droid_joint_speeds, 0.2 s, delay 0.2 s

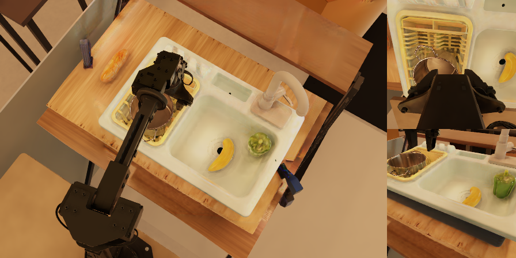R joints 14 13 -6 2 82 8, 342 92 137, -2 4 -100, 10 -99 -5, 43. Camera 126 -110 854, 25 17 -95, 55 -83 0

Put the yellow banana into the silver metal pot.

[-0.22, -0.06, 0.06, -0.01, 0.01, -0.23, 0.22]
